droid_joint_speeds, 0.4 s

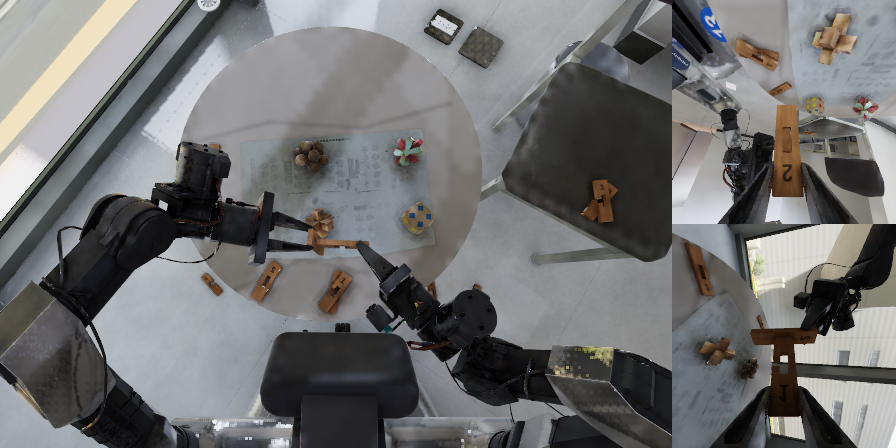R joints 56 87 -33 -67 -14 -114, 341 -34 634, 73 65 -19, 14 13 98, 25. L joints -29 99 -108 49 -47 -123, 357 56 654, -12 -90 -43, 99 -8 -12, 25. Camera 302 0 1161, 15 2 -99, 0 -100 -2

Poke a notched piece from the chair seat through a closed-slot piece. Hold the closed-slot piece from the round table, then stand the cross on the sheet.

[0.05, 0.08, -0.07, -0.01, -0.05, -0.01, 1.00, 0.01, 0.01, 0.00, -0.01, 0.01, 0.00, 1.00]
